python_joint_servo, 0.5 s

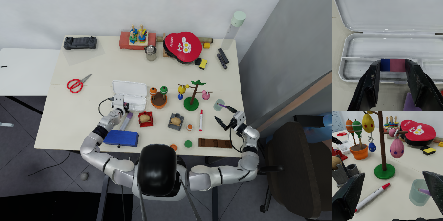R joints -35 -86 65 27 99 -31 61, 324 -279 151, 69 71 -17, 72 -70 -1, 82. L joints -50 74 -56 5 -95 23 18, 385 245 47, 75 -6 -66, -6 -100 2, 33. Camera -5 -18 1004, 35 2 -94, 6 -100 0
right.servo_j([-0.613, -1.502, 1.131, 0.476, 1.720, -0.540, 1.073])
right.gripper.move(0.082)
left.servo_j([-0.879, 1.292, -0.984, 0.082, -1.663, 0.410, 0.322])
left.gripper.move(0.033)

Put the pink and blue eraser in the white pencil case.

right.gripper.move(0.083)
left.servo_j([-0.844, 1.242, -1.009, 0.136, -1.613, 0.360, 0.300])
left.gripper.move(0.000)
